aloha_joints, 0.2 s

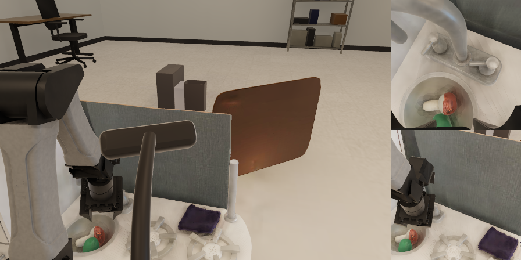R joints 13 106 37 8 -14 -10, 302 106 53, 41 35 -84, 48 -87 -13, 56. Camera -190 -291 616, 86 23 -45, 25 -97 0
[0.229, 1.856, 0.652, 0.146, -0.249, -0.174, 0.75]

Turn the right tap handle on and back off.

[0.162, 1.843, 0.587, 0.498, -0.170, -0.061, 0.75]
